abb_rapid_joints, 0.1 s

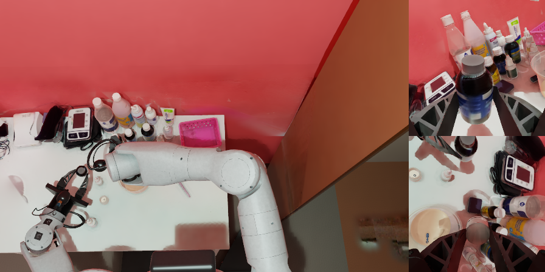R joints 13 -100 -22 -78 62 47 17, 427 245 200, 36 33 -87, 87 23 44, 27. L joints 111 -75 -127 -95 -3 -12 -54, 403 380 126, 92 -34 -21, -39 -86 -32, 39. Camera 45 -37 1310, 38 -1 -92, -2 -100 1
T_ROB_R: MoveAbsJ [12.7,-100.1,-21.7,-77.6,62.0,47.5,16.6], vmax, fine, tool0;
T_ROB_R: g_MoveTo 27.5;
T_ROB_L: MoveAbsJ [110.9,-75.0,-127.5,-95.0,-3.3,-11.8,-53.9], vmax, fine, tool0;
T_ROB_L: g_MoveTo 39.3;

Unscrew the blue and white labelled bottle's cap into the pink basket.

T_ROB_R: MoveAbsJ [8.1,-94.6,-18.4,-80.7,67.5,52.9,7.6], vmax, fine, tool0;
T_ROB_R: g_MoveTo 0.0;
T_ROB_L: MoveAbsJ [111.0,-72.3,-130.7,-90.4,-7.7,-9.6,-57.1], vmax, fine, tool0;
T_ROB_L: g_MoveTo 0.0;
